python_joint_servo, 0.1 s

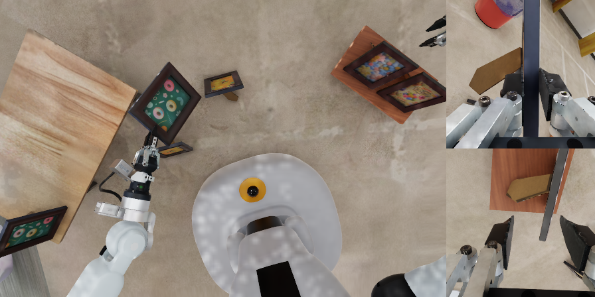R joints 52 41 -144 48 -107 8 70, 432 -591 366, -13 17 -98, -71 67 22, 45. L joints 52 -1 20 -129 -118 -20 -4, 432 197 447, 79 -45 -41, -2 -70 71, 13. Camera 467 -19 1162, -20 8 -98, -31 -95 -1
right.servo_j([0.904, 0.711, -2.505, 0.833, -1.869, 0.136, 1.215])
right.gripper.move(0.045)
left.servo_j([0.908, -0.020, 0.346, -2.256, -2.057, -0.346, -0.063])
left.gripper.move(0.013)

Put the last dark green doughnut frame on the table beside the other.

right.gripper.move(0.046)
left.servo_j([0.959, 0.266, 0.436, -2.353, -2.129, -0.418, 0.210])
left.gripper.move(0.000)
